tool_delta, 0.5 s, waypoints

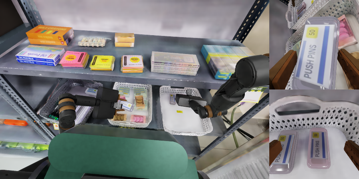R 337 612 535, 14 57 81, 99 -1 -16, 71. L -40 551 412, 73 58 36, -18 67 -72, 44. Camera 697, 3 72 69, 100 -4 0

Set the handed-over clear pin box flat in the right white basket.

R499487496504500496501 L508502500499500504486
